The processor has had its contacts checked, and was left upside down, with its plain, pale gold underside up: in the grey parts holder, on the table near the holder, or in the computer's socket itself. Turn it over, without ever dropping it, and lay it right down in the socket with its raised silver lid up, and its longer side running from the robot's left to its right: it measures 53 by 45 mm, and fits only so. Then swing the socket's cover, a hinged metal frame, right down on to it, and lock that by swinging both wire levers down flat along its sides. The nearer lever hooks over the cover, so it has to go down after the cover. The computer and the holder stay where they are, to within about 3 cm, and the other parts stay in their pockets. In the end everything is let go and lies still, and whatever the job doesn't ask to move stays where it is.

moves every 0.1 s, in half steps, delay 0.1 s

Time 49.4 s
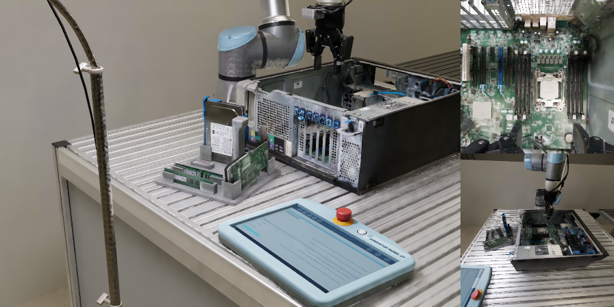C521 R567595637500600500436500577062

hold
hold
hold
hold
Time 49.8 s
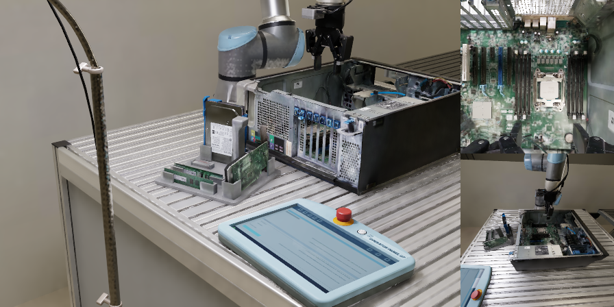C521 R567595637500600500436500577062

hold
hold
hold
hold
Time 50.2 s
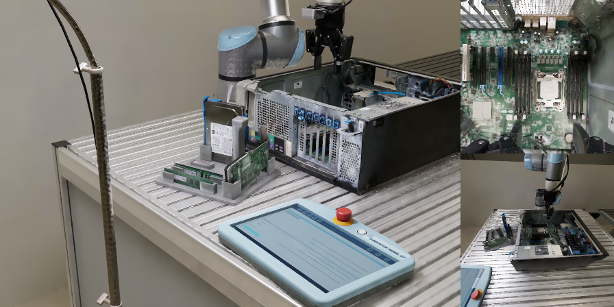C521 R567595637500600500436500577062

hold
hold
hold
hold
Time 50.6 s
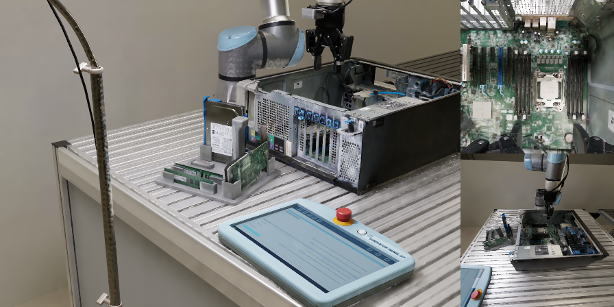C521 R567595637500600500436500577062

done
